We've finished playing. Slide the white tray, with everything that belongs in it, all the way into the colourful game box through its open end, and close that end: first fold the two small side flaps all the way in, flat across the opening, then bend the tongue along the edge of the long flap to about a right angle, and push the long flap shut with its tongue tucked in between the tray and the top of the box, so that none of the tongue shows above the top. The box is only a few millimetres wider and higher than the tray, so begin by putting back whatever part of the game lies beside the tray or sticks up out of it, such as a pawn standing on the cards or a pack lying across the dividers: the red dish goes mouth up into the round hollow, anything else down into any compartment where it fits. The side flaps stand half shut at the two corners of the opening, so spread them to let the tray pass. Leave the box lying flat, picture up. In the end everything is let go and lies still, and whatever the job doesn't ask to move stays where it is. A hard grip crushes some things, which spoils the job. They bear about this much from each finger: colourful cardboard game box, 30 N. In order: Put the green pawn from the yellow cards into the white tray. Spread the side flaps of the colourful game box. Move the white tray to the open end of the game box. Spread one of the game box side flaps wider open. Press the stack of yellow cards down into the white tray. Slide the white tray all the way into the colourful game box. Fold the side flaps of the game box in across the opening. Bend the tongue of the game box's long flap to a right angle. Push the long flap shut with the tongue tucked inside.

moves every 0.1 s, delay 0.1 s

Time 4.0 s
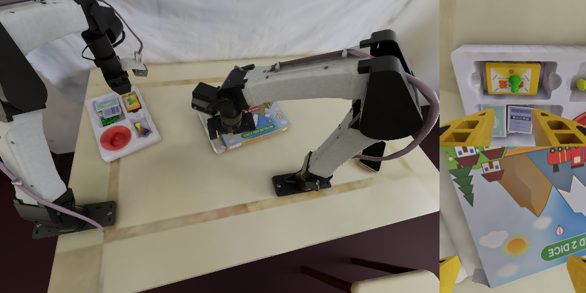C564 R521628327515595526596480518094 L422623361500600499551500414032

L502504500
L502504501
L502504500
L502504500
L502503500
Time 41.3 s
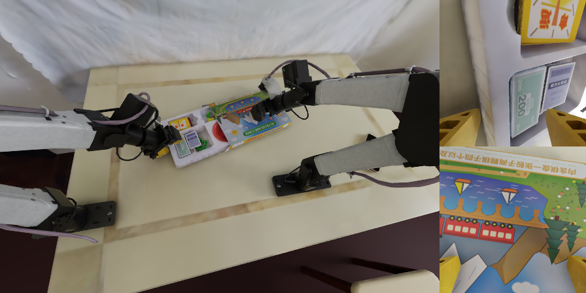C564 R554633358472585544582498556094 L472636314551583524574444536057

R501514487494499499500 L538491523502499497500
R500514486494499499500 L544489525502499496500
R500514487494499499500 L543487523502500496500
R500514486494499499500 L547485524503501494500
R500515486494498499500 L554483526503502493500
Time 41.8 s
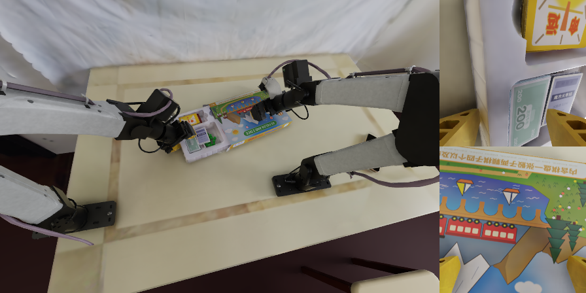C564 R554632359472585545583498556094 L481639321546586524576448539058

R500515486494498499500 L553482524503502492500
R500514485494498499500 L552483524503502493500
R500514485494498499500 L547487522502501495500
R500514485494498499500 L539493519501501497500
R500513487495498499500 L538495518
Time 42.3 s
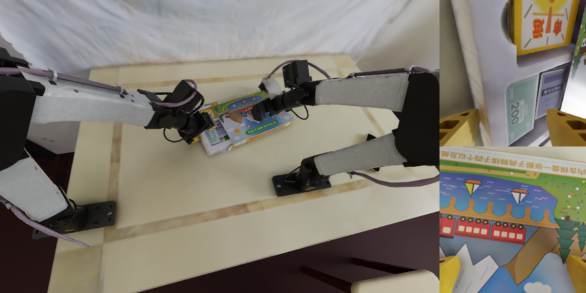C564 R554633359472585545583498556094 L498635328550583525574444536058

R500513487495498499500 L539495520
R500513487495498499500 L537495519
R500513487495498499500 L529495514
R500513487495498499500 L522496511
R500513487495498499500 L519496510
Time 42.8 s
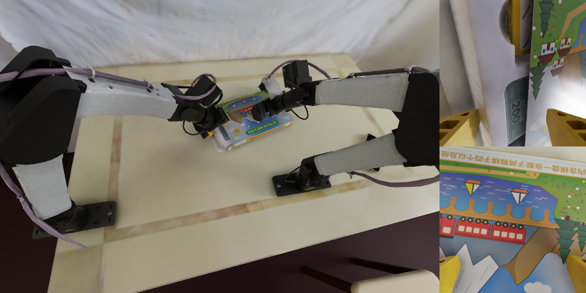C564 R554633359472585545583498556094 L511635335551582525574443536058

R500513486495498499500 L519497510
R500513486495498499500 L520497510
R500513486495498499500 L520497510
R500513486495498499500 L514494505
R500513486495498499500 L507492501
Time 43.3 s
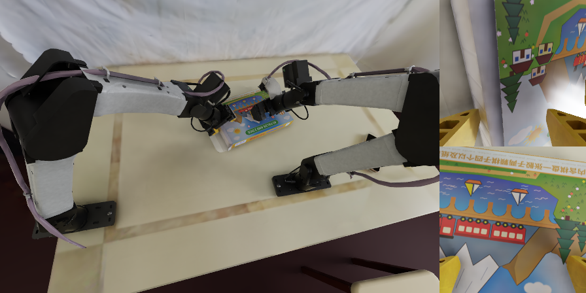C564 R554633359472585545583498556094 L516635337551582525574443536058

R500513486494498499500 L498491487
R500513487495498499500 L492490474
R500513487495498499500 L487489465
R500513487495498499500 L492482462
R500513487495498499500 L497478462501499497500
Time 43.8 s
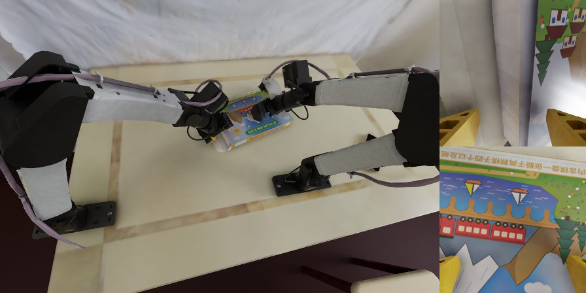C564 R554633359472585545583498556094 L513636329550583524575445536058

R500513487495498499500 L500481469
R500513487494498499500 L512486473500499500500
R500513486494498499500 L520490478500498502500
R500513487495498499500 L524490480499498502500
R500513487495498499500 L525487491
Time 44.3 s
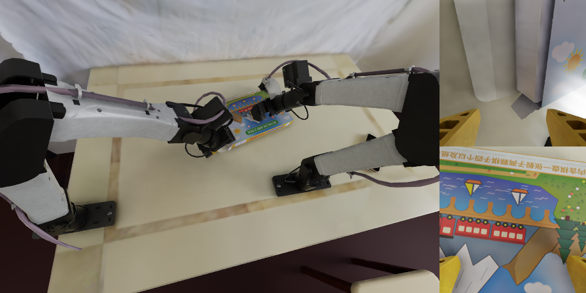C564 R554633359472585545583498556094 L515634314548585522577448536058

R500513487495498499500 L522494500500498500500
R500513487495498499500 L519502503499498502500
R500513487495498499500 L520503503500499502500
R500513487494498499500 L519501502
R500513486494498499500 L517499502500500501500
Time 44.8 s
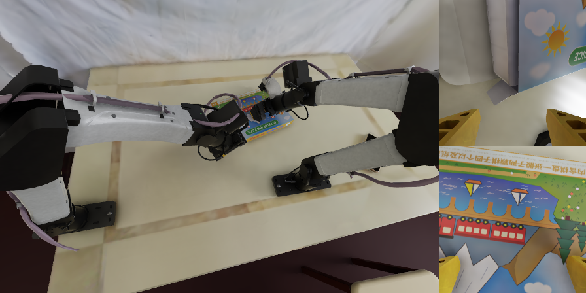C564 R554633359472585545583498556094 L523632312546586522577449538058

R500513487495498499500 L515499502
R500513487495498499500 L515499502
R500513487495498499500 L514500501500500500500
R500513487495498499500 L514500501
R500513487495498499500 L511500502
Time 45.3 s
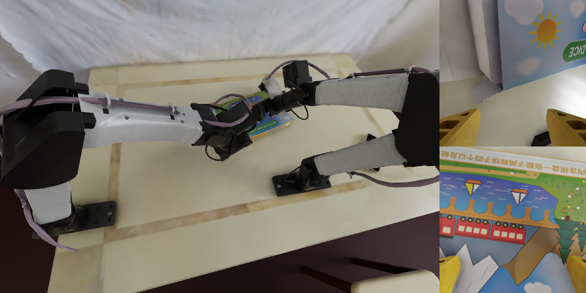C564 R554633359471585545583498556094 L527633312544587522578451538058

R500513487494498499500 L508499502
R500513486494498499500 L506499502
R500513487495498499500 L506499502
R500513487495498499500 L506499502
R500513487495498499500 L506499502
R500513487495498499500 L504499501
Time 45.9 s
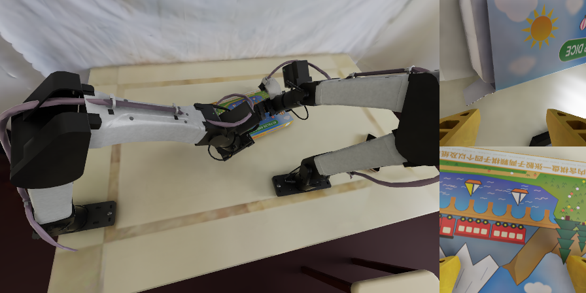C564 R554633359471585545583498556094 L528633312545587522578450538058

R500513487495498499500 L502500500
R500513486494498499500
R500513486494498499500
R500513487495498499500
R500513487495498499500
R500513487495498499500
R500513487495498499500 L488496507500499500536
R500513487495498499500 L475493514501499499536
